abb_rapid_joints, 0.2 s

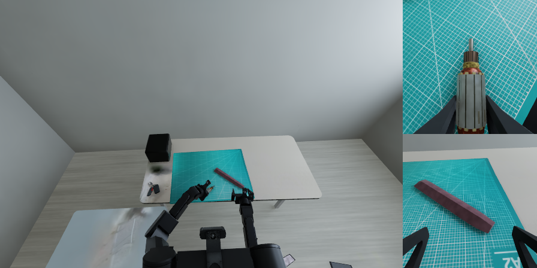R joints 4 4 -2 -105 -5 -1 31, 448 -234 76, 94 -2 -34, -3 -100 -1, 99. L joints 30 -16 -44 83 33 -15 -59, 468 5 22, 35 -49 -80, -81 -58 0, 31. Camera -52 23 1222, 67 0 -74, -4 -100 -3
T_ROB_R: MoveAbsJ [3.5,4.0,-2.0,-104.8,-4.9,-0.9,31.1], vmax, fine, tool0;
T_ROB_R: g_MoveTo 98.9;
T_ROB_L: MoveAbsJ [30.0,-15.7,-43.9,82.9,32.6,-15.5,-58.5], vmax, fine, tool0;
T_ROB_L: g_MoveTo 31.2;

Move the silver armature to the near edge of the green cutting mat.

T_ROB_L: MoveAbsJ [30.2,-15.8,-44.0,82.7,32.7,-15.9,-58.5], vmax, fine, tool0;
T_ROB_L: g_MoveTo 65.6;
